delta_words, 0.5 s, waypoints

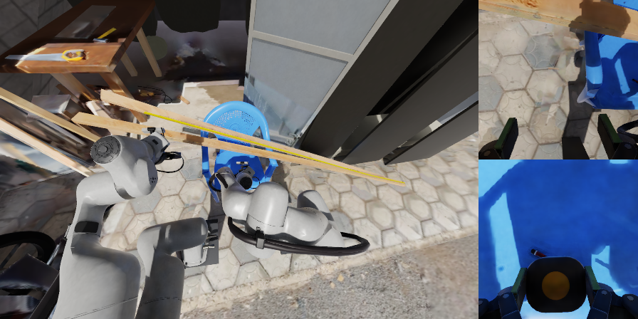R 57 987 403, -3 87 49, 100 0 7, 68. L -321 589 327, -4 89 45, 99 0 11, 91. Camera 1009, 4 88 48, 100 -5 0

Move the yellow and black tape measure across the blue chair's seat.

R right 74 up 6 away 19 cw 8 tipright 5 close 40
